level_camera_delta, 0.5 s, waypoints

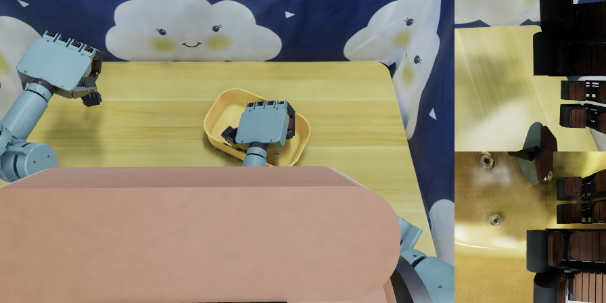R 107 834 468, 33 95 0, -56 19 -81, 19, tips -71 -79 102, -72 -106 109, -50 -118 108, -14 -82 62, 5 -92 52. L -292 679 497, -15 99 2, -10 -4 99, 21, tips -72 82 101, -70 109 105, -48 122 106, -12 82 60, 8 91 52. Camera 846, 1 90 44, 100 -1 0

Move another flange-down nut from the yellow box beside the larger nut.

R502502500499500500502t500500500i500501500m500501500r500500499l500500501 L500500499500500500501t501501499i500499499m500499500r500501501l500500501
